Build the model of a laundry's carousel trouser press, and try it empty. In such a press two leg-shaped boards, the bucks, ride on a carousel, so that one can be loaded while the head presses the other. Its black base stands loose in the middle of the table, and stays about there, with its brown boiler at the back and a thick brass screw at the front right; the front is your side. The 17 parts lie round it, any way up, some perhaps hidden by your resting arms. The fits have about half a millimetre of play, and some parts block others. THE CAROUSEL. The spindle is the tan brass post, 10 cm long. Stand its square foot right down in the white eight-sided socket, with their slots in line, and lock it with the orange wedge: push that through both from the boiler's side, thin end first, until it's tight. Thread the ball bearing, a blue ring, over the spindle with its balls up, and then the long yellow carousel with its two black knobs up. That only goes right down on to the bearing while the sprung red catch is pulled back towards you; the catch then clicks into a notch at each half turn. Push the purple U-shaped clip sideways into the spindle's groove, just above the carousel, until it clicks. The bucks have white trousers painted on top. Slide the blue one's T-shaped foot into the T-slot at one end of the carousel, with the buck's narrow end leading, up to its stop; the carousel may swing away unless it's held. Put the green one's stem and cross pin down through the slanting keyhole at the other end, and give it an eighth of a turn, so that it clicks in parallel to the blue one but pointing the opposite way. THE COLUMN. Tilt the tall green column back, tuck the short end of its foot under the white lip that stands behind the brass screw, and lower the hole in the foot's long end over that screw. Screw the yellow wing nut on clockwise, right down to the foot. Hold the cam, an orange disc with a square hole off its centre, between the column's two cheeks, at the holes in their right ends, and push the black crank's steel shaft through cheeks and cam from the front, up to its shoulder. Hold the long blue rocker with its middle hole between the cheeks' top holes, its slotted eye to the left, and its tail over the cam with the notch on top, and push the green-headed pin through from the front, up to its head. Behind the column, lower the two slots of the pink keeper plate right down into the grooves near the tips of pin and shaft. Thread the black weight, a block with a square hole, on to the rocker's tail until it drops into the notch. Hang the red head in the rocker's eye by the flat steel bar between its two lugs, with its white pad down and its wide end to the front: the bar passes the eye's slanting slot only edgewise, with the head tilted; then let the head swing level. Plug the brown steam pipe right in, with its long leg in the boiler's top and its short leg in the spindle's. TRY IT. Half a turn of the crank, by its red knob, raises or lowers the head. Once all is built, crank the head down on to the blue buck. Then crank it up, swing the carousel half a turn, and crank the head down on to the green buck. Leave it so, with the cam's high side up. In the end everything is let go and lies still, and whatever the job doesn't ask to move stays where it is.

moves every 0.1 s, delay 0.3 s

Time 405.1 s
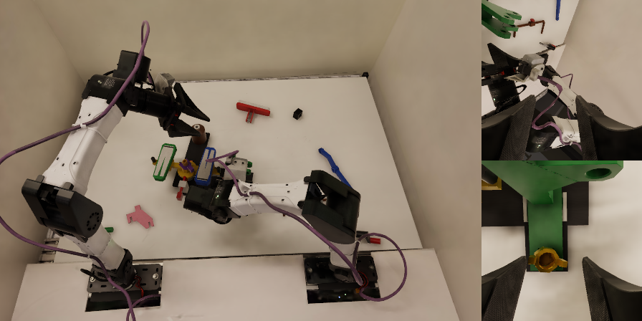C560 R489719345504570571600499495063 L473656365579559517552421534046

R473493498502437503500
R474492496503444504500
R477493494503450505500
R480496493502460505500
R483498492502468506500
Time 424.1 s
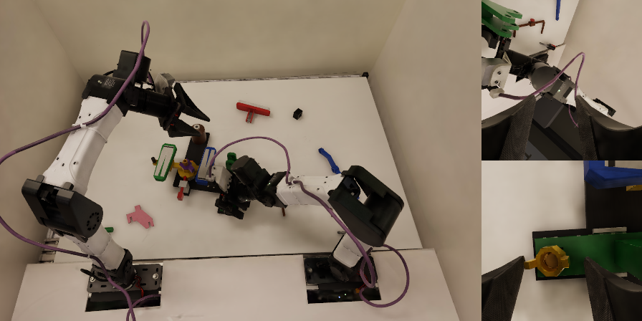C560 R483727343432571517522498598066 L473656365579559517552421534046

R500497507503501501488
R499497507502501501488
R500497506502501501488
R499497506
R499497506
R499497506
R499497506
R499497506
R499497506
R499497506
R499497505
R500499504501514500490
R501500503501528499490
R502500504501541499490
R500500500500500500490
R500500500500500500490
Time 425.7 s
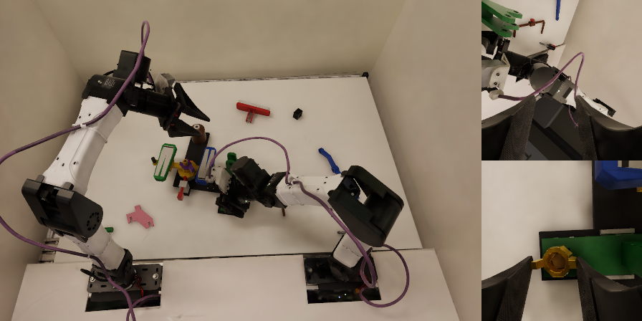C560 R482727342432572517524500597048 L473656365579559517551421534046

R499500498500493501490
R498500497
R497500497
R497500497
R497500497502498499520
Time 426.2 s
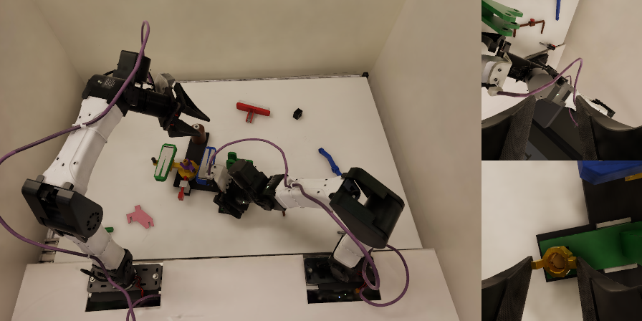C560 R483727342435573523534501594048 L473656365579559517551421534046

R497500497502498499520
R497501497502498499517
R499505489498497499500
R502507488496497498500
R503507489496498498500
R503507489496498498500
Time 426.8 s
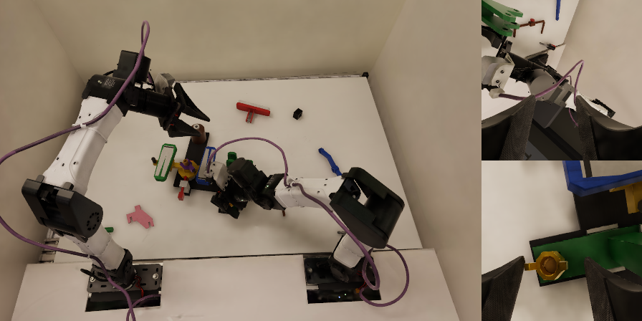C560 R482725345435571527535496594067 L473656365579559517551421534046

R503507490496498498500
R504507491496499498500
R504507493496499498500
R504506494497499499500
R503505495
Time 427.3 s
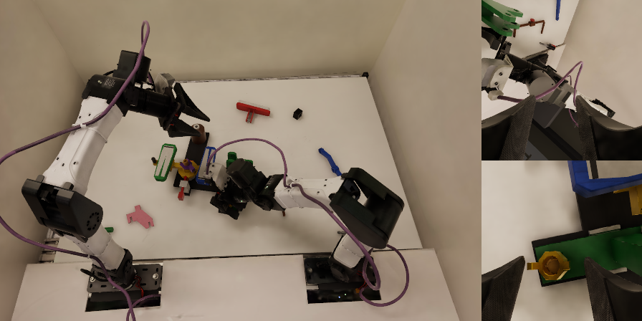C560 R481725344435571527534496594067 L473656365579559517551421534046

R503504496
R503504497
R503504498
R501502499
hold
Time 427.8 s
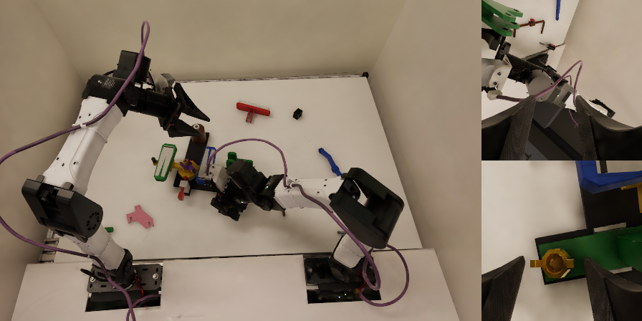C560 R482726343435572524533498594067 L473656365579559517551421534046

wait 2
R501495505501502502500
R503490510501503503500
R503481510502503504500
R501472509502503504500
R500477508502502503500
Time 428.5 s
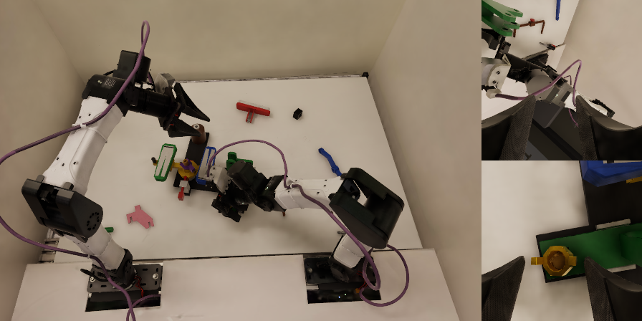C560 R483727342436573524533498594067 L473656365579559517551421534046

R499486507501502502500
R498495508
R497499508
R497499508
R497501508
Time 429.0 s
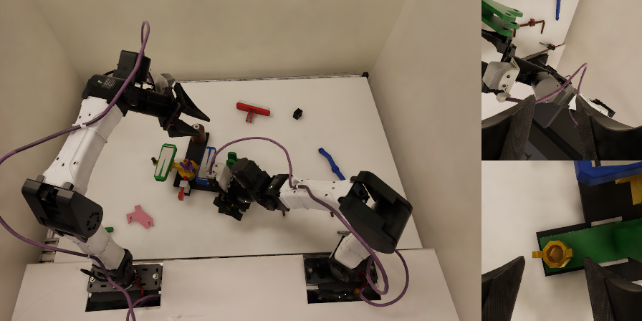C560 R484723343435571525533498594067 L473656365579559517551421534046

R497504508
R498506508
R498508507
R499508506
R499507507
R499505507
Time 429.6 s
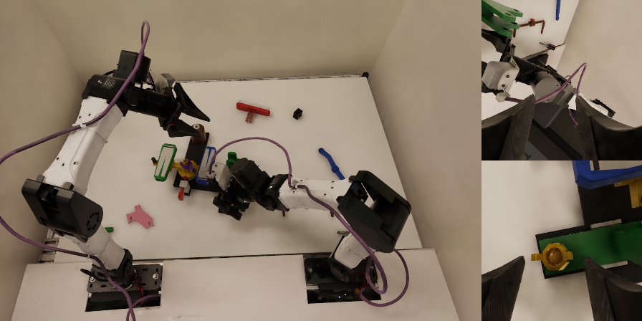C560 R483724343434571525534498594067 L473656365579559517551421534046

R499504507
R499503506
R500503506
R500503505
R500502503
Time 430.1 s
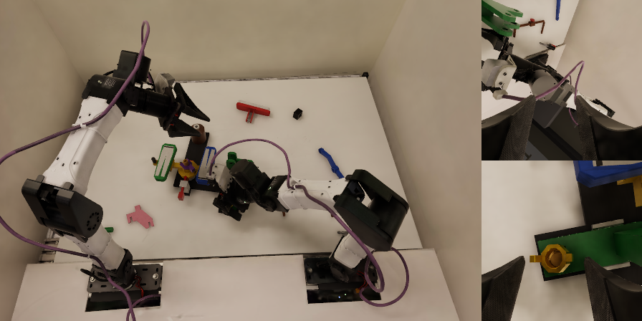C560 R483725343434571526534497594067 L473656365579559517551421534046

hold
hold
hold
hold
R501500500500500500468
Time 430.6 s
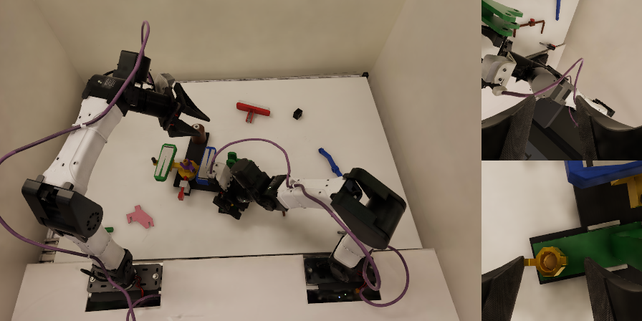C560 R483726345434570527535498594067 L473656365579559517551421534046

R501500500500500500468
R501500502501500499477
R504500507503502498488
R503500507503502498488
R503500506502502498488
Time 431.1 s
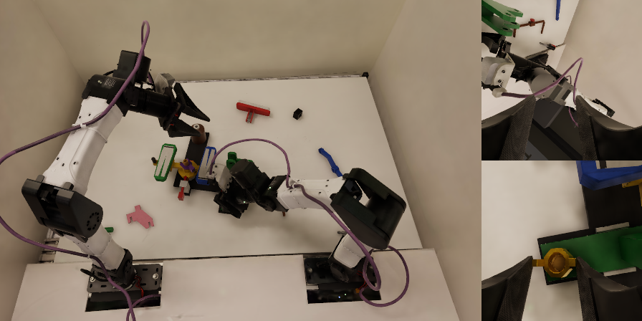C560 R482726343432570523533501594047 L473656365579559517551421534046

R503500506502502498490
R503500506502502498490
R503500506502502498490
R503500506502502499490
R503500506502502499490
R503500506502502499490
R503500506502502499490
R503500506502502499490
R505503504501514497490
R507506502500527496490
R507506503500539496490
R509506504500547498490
R510506504499550499490
R511506504498551500490
R511506503497552500490
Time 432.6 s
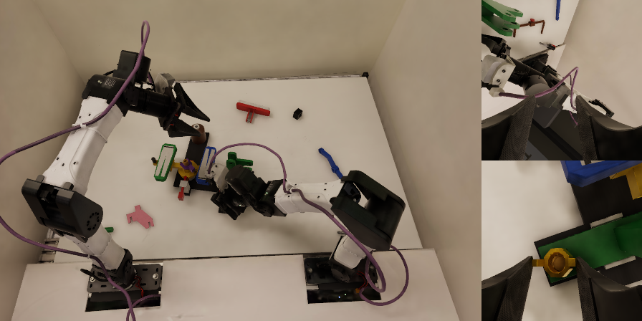C560 R482726344442571541555497583047 L473656365579559517551421534046

R512506502497552500490
R513506501497554502490
R500500500500500500490
R500500500500500500490
R499500498500495501490
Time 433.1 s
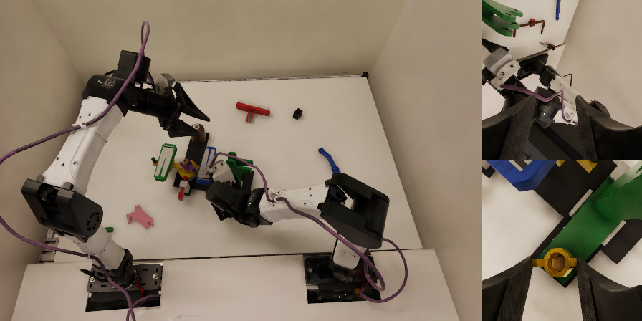C560 R483726346473571566591495542047 L473656365579559517551421534046

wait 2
R499499499
R499498499
R498497499
R497495499
R496493499
R495491499
R495488500
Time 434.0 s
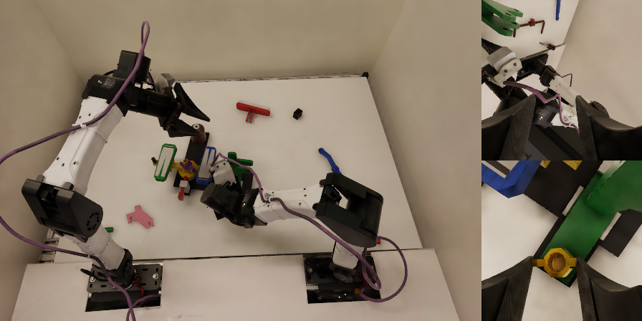C560 R483726346473570566590495542047 L473656365579559517551421534046

R494485500
R494485500
R500500500500500500490
hold
hold
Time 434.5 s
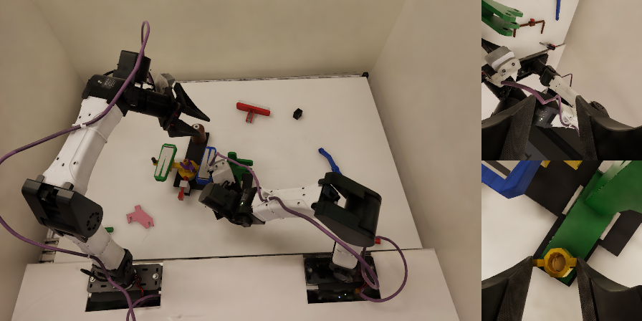C560 R483726346475572565590493542047 L473656365579559517551421534046

hold
R500500500500497500490
R500500501500495500490
R500500500500490500490
R500500500500485500490
R499500499500481501490
R499500499500478501490
R499500498500475500490
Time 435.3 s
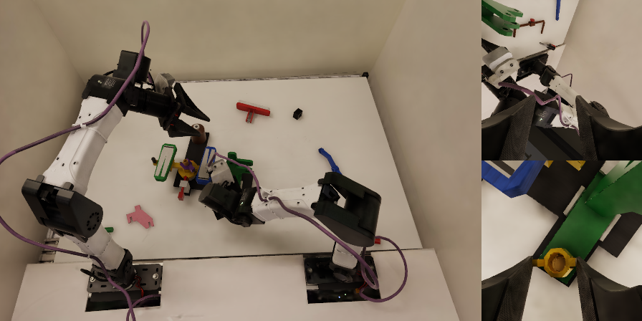C560 R482726345472571564588492547047 L473656365579559517551421534046

R499500498500473499490
R499500497501471499490
R499500497501470499490
R499500497501470500490
R499499497502470500490
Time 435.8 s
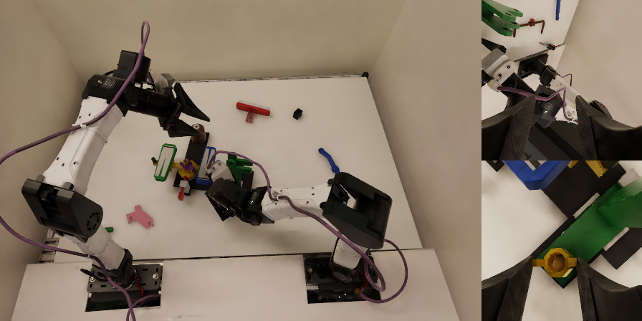C560 R482726345457572555575494566047 L473656365579559517551421534046

R499499497502471500490
R499499497503471500490
R500499497503471500490
R500499497503470501490
R500499497503471501490
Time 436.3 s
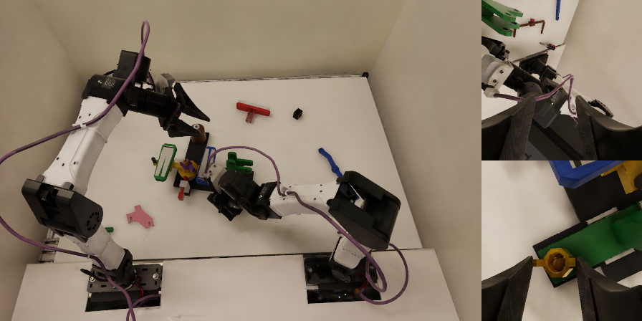C560 R481726343443573539552495586047 L473656365579559517551421534046

R500498497503472501490
R499498497503474502490
R499498497502475501490
R499498497502477501490
R498498497501479501490
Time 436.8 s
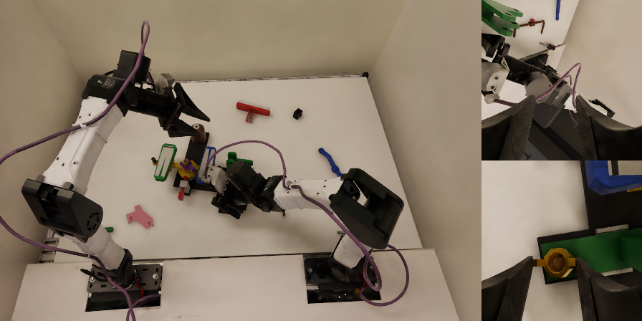C560 R481726342434572521525494597047 L473656365579559517551421534046

R498498497501482501490
R498498498501485501490
R498498498501489501490
R498498499500492501490
R498498499499494501490
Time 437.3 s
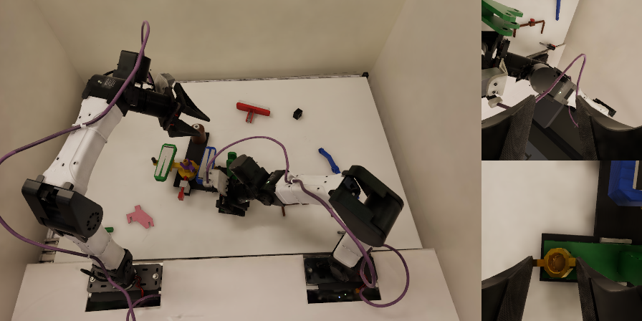C560 R482726341431571509506493600047 L473656365579559517551421534046

R498498499499495501490
R498498500499496501490
R497498500499497501490
R498498500
R497498500
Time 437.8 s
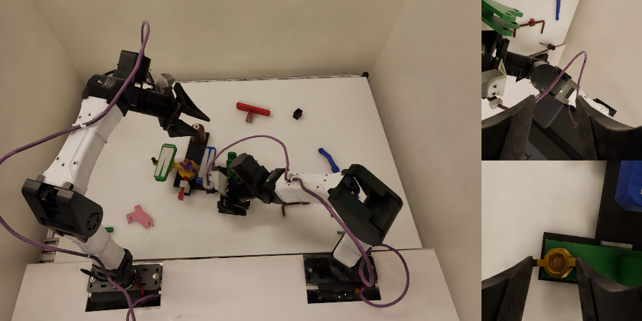C560 R482726341430571506500493600047 L473656365579559517551421534046

R498498500
R497498500
R498498500
R498498500
R498498500
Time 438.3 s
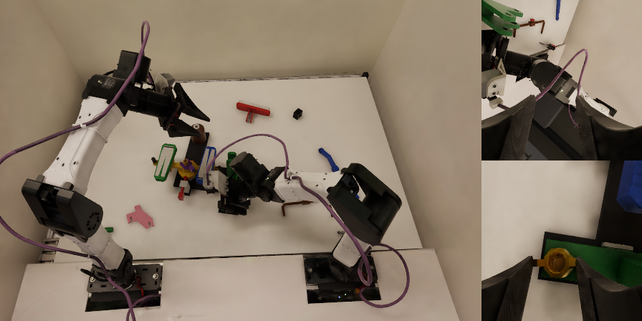C560 R482726341430572504499493600047 L473656365579559517551421534046

R498498500
R498498500
R498498500
R498498500
R498498500
R498498500
R498498500
R498498500
R498498500
R498498500
R498498500
R498498500
R499499500500496500490
R500499499500492500490
R501500498501487500490
R501500498501483500490
R501500498502482500490
R501500497501482500490
R500499497502486500490
R499498496502489501490
R499497496502493501490
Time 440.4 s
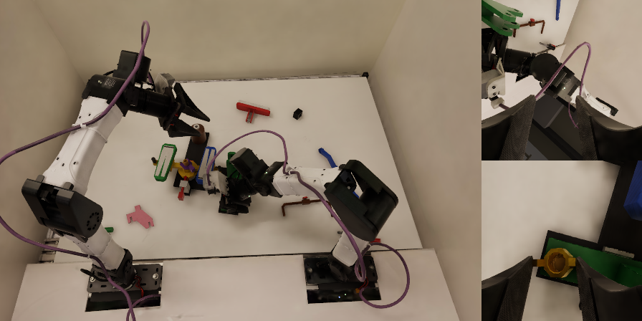C560 R482726341431572493485495599047 L473656365579559517551421534046

R499496496501495501490
R499494496501496501490
R499493495501496501490
R498491495501497501490
R498489494500497501490
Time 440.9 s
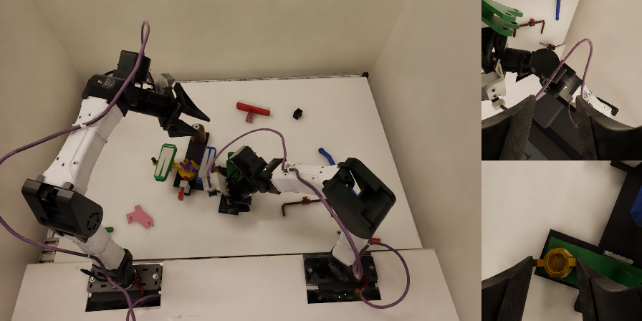C560 R482726340431572490479494598047 L473656365579559517551421534046

R498486494500497501490
R498484493500497501490
R498483494501497501490
R498481494501497501490
R498479494501497502490
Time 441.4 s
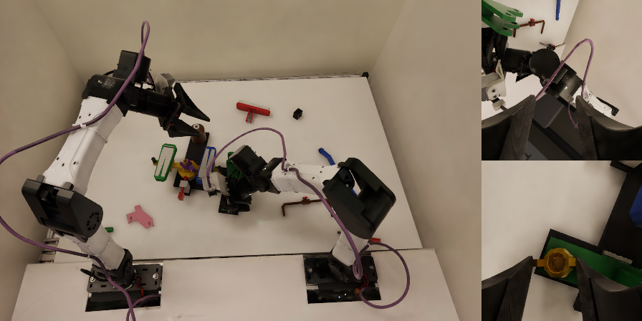C560 R482725340432572489479494598047 L473656365579559517551421534046

R498480493501497502490
R499480493501497502490
R498479494501497502490
R500485490499496501490
R503493486497496500490
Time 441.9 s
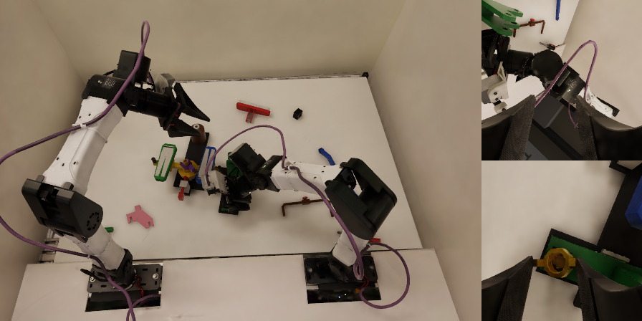C560 R482722341432573491479493598047 L473656365579559517551421534046

R505497484496496499490
R505498484496496499490
R505498484496496499490
R505498484496496499490
R504497485496497500490
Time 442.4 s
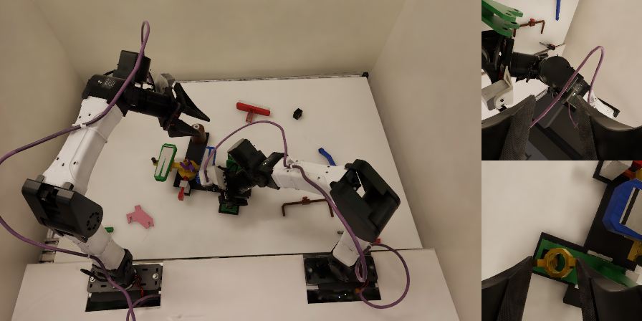C560 R480719343430571493479489597047 L473656365579559517551421534046

R502498487497497500490
R501501489497497500490
R501504492497498500490
R501505494
R501505496
